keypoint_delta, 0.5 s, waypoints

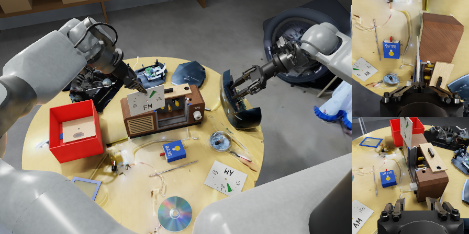R 211 666 637, -70 72 -1, -4 -3 100, 47. L -104 626 599, 46 87 16, -38 4 92, 3. Camera 891, 0 79 62, 100 0 0

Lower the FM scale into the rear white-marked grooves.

R500500500500500505500500496 L578507560510498489502499495
